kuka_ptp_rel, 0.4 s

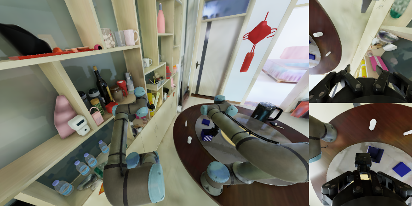R joints -81 -74 -114 -89 83 86, 360 -414 240, -10 -13 -99, 96 23 -13, 27. L joints -74 -53 -112 -77 83 14, 369 237 422, 48 3 -87, -2 100 2, 88. Camera -338 14 974, 82 17 -55, 16 -98 -8

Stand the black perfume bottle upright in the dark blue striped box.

R: PTP_REL {A1 16.52, A2 -3.53, A3 -2.33, A4 -5.64, A5 -18.51, A6 29.91}
R: GRIP(13.2)
